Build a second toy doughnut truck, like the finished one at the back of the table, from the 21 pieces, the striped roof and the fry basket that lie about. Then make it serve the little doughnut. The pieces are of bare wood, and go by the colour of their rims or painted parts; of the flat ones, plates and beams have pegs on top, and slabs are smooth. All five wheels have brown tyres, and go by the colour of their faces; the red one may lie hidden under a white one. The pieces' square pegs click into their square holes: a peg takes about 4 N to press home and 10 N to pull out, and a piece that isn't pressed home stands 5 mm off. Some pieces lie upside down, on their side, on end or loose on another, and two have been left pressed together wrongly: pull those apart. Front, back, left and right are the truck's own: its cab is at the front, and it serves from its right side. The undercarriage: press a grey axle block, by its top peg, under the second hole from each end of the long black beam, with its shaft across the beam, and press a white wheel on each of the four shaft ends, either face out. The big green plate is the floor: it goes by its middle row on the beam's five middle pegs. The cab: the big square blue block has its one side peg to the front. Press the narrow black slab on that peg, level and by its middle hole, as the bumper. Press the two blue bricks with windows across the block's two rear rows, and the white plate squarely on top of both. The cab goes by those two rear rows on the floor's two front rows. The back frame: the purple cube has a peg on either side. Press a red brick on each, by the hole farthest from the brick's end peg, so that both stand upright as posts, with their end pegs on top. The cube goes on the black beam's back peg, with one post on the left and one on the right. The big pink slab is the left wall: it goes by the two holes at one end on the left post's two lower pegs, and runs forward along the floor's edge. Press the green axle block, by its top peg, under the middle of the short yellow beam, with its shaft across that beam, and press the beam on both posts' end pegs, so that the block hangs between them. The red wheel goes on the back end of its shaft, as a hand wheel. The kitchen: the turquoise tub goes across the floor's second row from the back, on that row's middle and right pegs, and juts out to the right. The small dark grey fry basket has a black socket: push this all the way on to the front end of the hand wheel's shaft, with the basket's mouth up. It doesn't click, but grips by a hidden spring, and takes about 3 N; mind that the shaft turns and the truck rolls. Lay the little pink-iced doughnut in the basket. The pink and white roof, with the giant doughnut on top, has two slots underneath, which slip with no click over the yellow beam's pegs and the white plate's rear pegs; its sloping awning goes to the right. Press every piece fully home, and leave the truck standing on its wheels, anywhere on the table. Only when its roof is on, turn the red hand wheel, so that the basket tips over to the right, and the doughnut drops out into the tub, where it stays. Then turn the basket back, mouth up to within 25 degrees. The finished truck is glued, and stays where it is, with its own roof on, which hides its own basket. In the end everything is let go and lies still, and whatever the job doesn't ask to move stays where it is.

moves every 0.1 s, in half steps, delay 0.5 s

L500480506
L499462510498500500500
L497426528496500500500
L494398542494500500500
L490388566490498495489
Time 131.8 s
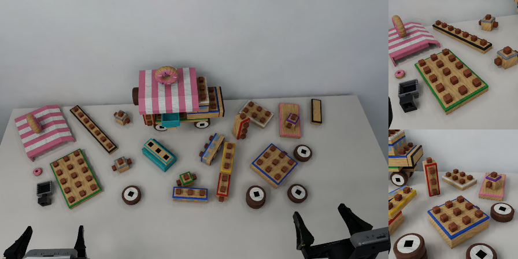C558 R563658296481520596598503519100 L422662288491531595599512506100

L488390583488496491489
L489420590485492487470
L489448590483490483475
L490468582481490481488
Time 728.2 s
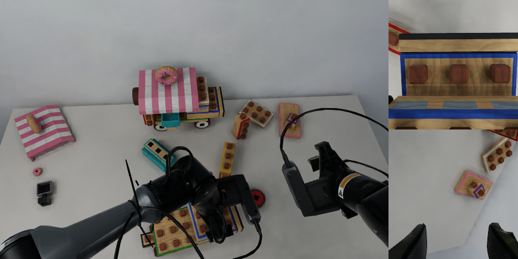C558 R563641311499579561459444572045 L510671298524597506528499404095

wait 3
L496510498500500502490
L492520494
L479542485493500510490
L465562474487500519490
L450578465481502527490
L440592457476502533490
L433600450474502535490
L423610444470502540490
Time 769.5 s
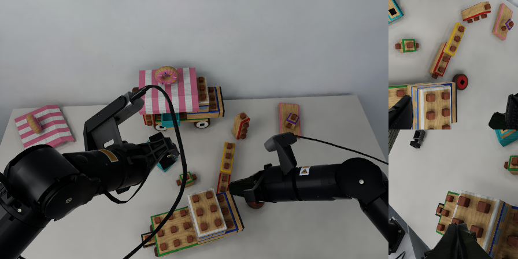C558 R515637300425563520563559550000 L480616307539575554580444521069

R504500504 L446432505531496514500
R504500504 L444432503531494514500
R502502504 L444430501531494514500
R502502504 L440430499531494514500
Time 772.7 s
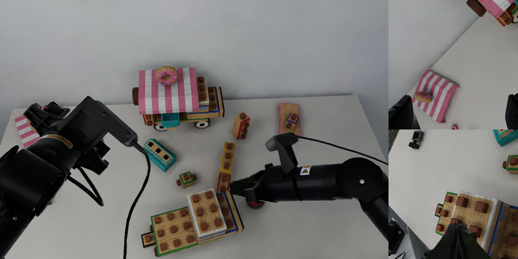C558 R516637300425563521564559549000 L445615322488567573566560455069

L493570510474528539500
L492570508474530539500
L490570505472530537500
L490570503472530537500
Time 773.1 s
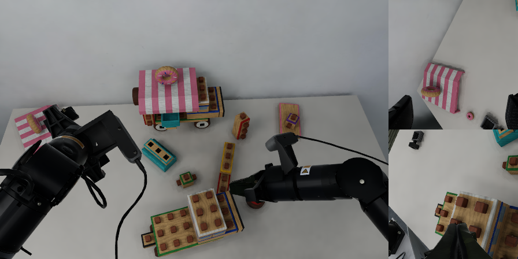C558 R516637300425563521564559549000 L443626323482574565542566438069

L488570501472530535500
L488570499470530534500
L488568499470532532500
L486568497468532532500
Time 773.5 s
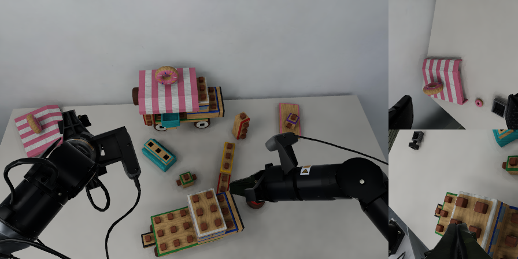C558 R516637301425563521564559549000 L441634323477577559522563426069

L484568495468532530500
L484568493468532530500
L485566489466532530500
L483566489466534528500
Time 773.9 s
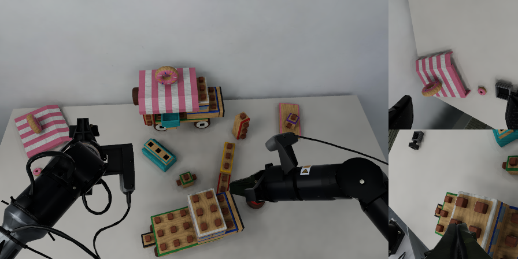C558 R516637301425563521564559549000 L439643322471581551500553415069

L483564487464534528500
L483564487465534526500
L496566498465534526500
L508566508465534524500
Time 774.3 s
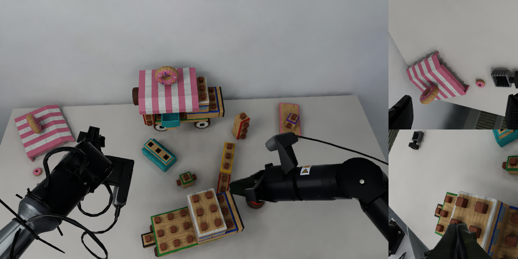C558 R516637301425563521564559549000 L436652320465584541476535409069

L531562528471530518500
L550552545479526511500
L565542556488522507500
L550530539492516504500
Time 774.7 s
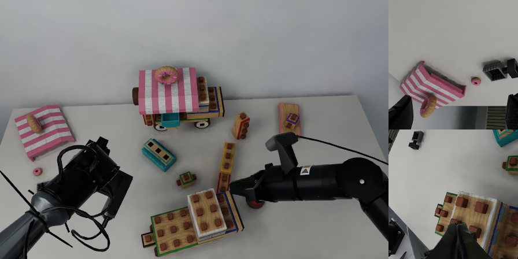C558 R516637301425563521564559549000 L434660319460586532457514411069

L554532537494512502500
L560534539496510502500
L572538546498510500500
L554532531498508500500
